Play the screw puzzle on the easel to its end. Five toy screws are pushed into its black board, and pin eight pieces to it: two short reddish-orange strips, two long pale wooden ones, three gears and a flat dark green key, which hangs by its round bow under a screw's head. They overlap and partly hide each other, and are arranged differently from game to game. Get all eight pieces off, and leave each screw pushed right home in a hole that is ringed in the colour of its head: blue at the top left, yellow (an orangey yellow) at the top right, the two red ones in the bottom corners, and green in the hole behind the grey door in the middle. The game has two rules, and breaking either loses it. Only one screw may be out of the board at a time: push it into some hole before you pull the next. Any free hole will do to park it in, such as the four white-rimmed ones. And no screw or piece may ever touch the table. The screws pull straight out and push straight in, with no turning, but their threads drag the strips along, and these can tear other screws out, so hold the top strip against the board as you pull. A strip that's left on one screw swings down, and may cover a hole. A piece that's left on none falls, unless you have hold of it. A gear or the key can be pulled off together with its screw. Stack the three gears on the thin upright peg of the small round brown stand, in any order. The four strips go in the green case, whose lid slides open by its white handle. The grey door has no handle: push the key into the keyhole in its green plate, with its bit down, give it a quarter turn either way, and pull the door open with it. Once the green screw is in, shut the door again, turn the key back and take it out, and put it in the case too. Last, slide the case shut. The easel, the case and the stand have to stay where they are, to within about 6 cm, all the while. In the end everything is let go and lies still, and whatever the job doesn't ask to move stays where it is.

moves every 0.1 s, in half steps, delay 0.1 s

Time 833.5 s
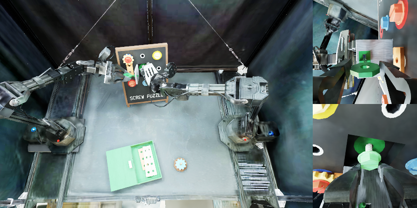C564 R481688386456546577530589465023 L468681373595531501486540591039

R501512531 L501494506
R500510530 L499494507
R500510530 L499494507
R499510531 L500492509
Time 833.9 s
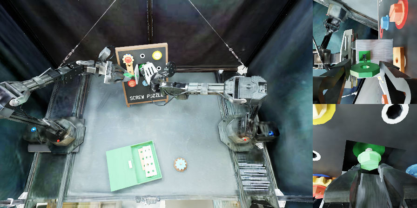C564 R481689388456546578531588465023 L468681373595531501486540591039

R500510532 L499494507
R501508534 L500494509
R500508532 L500494509
R500506530 L499494507
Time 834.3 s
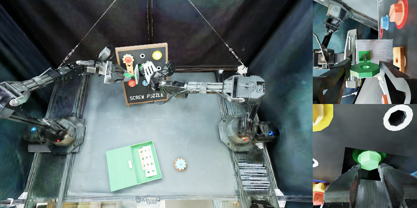C564 R480691391457546577531588465023 L468681373595531501486540591039

R499508531 L501492506
R500510532 L500492509
R499510535 L501494506
R500500500500500500490 L499492507
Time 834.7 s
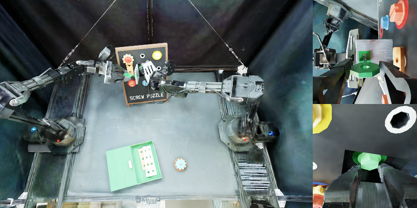C564 R480691391456546577531589465023 L468681373595531501486540591039

R500500500 L501494506
L500494504
L501494506
R498500501500500500517 L500496504502500499490
R498502501500500500517 L500500504504500500490
R498500501500500500514
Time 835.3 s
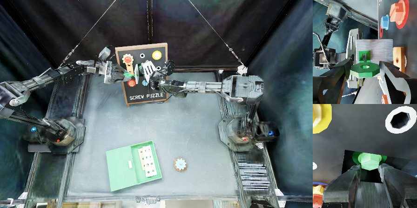C564 R480691391456546577531589465030 L468681373595531501486540591039

hold
R500500496 L500498504
R501498490 L499498503
R502492478
